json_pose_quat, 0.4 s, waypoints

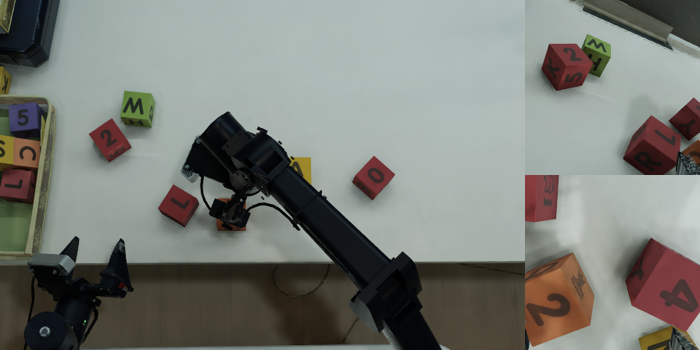R 339 36 96, 8 16 -98, 93 -37 2, 77. L 232 266 108, 95 -22 -23, -10 -89 44, 88. Camera 49 -4 1361, 24 0 -97, 1 -100 0
{"right": {"position": [0.339, 0.036, 0.096], "rotation": [0.044, -0.824, -0.560, -0.079], "gripper": 0.077}, "left": {"position": [0.232, 0.266, 0.108], "rotation": [0.214, 0.777, 0.093, 0.584], "gripper": 0.088}}

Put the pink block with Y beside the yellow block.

{"right": {"position": [0.388, 0.021, 0.096], "rotation": [0.048, -0.931, -0.336, -0.131], "gripper": 0.078}}
